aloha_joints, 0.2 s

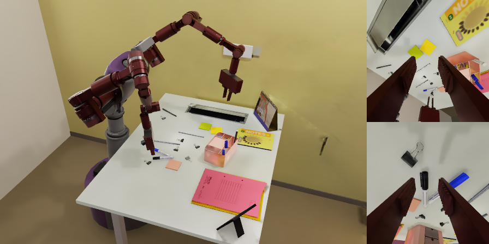R joints 59 97 -39 -120 90 40 -88, 237 -149 62, 12 6 -99, -46 89 0, 34. L joints 118 -85 -97 -59 7 -72 125, 559 285 257, -12 -4 -99, 79 -60 -8, 33. Camera 918 -1470 1279, -29 77 -56, 94 35 0
[2.052, -1.477, -1.691, -1.037, 0.126, -1.255, 2.174, 0.36, 1.027, 1.700, -0.680, -2.097, 1.578, 0.697, -1.529, 0.37]

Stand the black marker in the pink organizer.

[2.052, -1.477, -1.691, -1.037, 0.126, -1.255, 2.174, 0.36, 1.018, 1.705, -0.687, -2.089, 1.566, 0.694, -1.518, 0.37]
